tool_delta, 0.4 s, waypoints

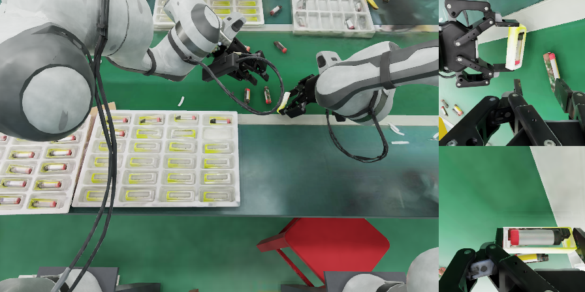R 215 678 496, -49 84 24, -43 1 -90, 76. L 125 612 541, 70 71 -12, -67 70 25, 42. Camera 714, 0 89 45, 100 0 0

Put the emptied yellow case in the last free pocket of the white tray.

R496473505486471484460 L480487529510490480499
